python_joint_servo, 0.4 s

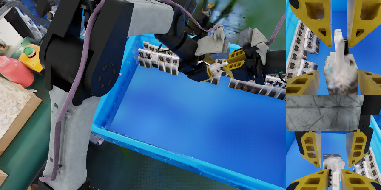R joints 5 131 83 -26 -66 -73, 422 -39 230, 2 92 -39, 100 -3 -1, 14. L joints -15 133 91 -36 43 69, 423 3 200, -1 -70 -72, -100 -1 3, 46. Camera 56 14 745, 40 25 -88, 28 -95 -14
right.servo_j([0.091, 2.293, 1.442, -0.455, -1.151, -1.273])
right.gripper.move(0.014)
left.servo_j([-0.261, 2.315, 1.593, -0.620, 0.746, 1.203])
left.gripper.move(0.046)

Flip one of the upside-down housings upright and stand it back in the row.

right.servo_j([0.063, 2.272, 1.530, -0.656, -1.085, -1.367])
right.gripper.move(0.000)
left.servo_j([-0.138, 2.228, 1.630, -0.851, 0.764, 1.371])
